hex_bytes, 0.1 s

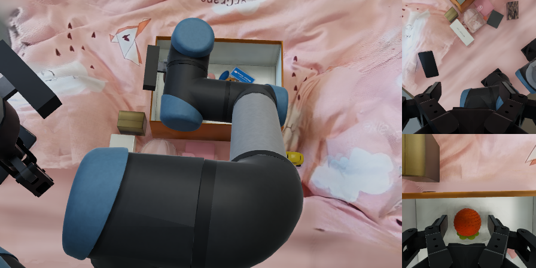R -62 1041 452, -17 98 1, 6 0 100, 59. L -236 609 179, 0 100 0, 70 0 -71, 85. Camera 1071, 0 94 33, 100 0 0

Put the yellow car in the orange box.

80A7FC7878008008004F4800800800800800800003
